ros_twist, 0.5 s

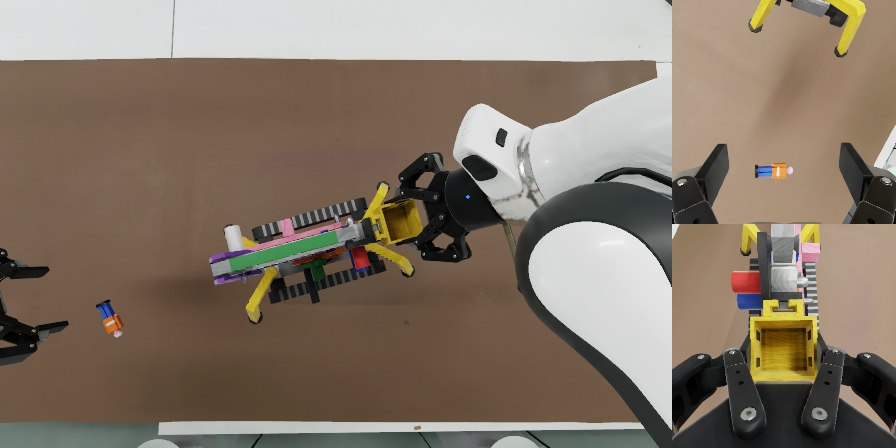R 522 -92 253, -13 53 -84, 97 25 1, 57. L 416 390 261, 2 -33 -94, -85 -50 16, 83. Camera 462 0 748, 11 0 -99, 0 -100 0

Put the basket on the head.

right_twist: {linear: {x: 0.001, y: 0.000, z: -0.001}, angular: {x: 0.00, y: 0.00, z: 0.00}}
right_gripper: {position: 0.017}
left_twist: {linear: {x: 0.000, y: 0.000, z: 0.000}, angular: {x: 0.00, y: 0.00, z: 0.00}}
left_gripper: {position: 0.083}
